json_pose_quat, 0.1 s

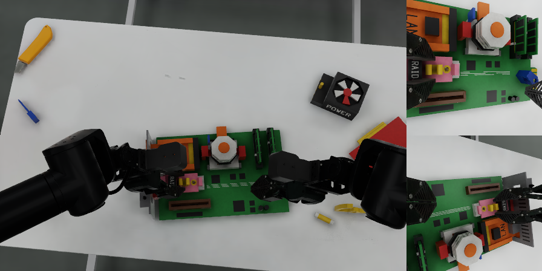R 360 -61 86, -1 57 -82, 100 0 -1, 0. L 369 123 45, 8 -48 -88, -99 -17 0, 27. Camera 128 38 1158, 31 3 -95, 10 -99 0
{"right": {"position": [0.360, -0.061, 0.086], "rotation": [0.215, -0.675, -0.674, -0.210], "gripper": 0.000}, "left": {"position": [0.369, 0.123, 0.045], "rotation": [0.162, 0.740, -0.625, 0.189], "gripper": 0.027}}

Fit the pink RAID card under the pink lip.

{"right": {"position": [0.358, -0.067, 0.085], "rotation": [0.208, -0.656, -0.697, -0.203]}, "left": {"position": [0.367, 0.124, 0.042], "rotation": [0.162, 0.741, -0.625, 0.188], "gripper": 0.016}}
